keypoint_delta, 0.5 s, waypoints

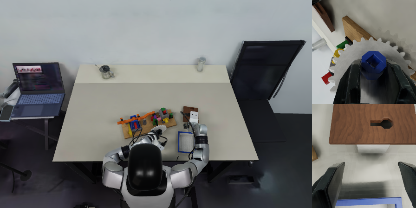R 241 1024 549, 7 85 53, 99 2 -15, 63. L 43 1009 496, 45 61 65, -66 72 -22, 24. Camera 1068, 2 82 57, 100 -2 0

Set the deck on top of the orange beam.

R502510509497501500506500498 L499495503519482505487516494
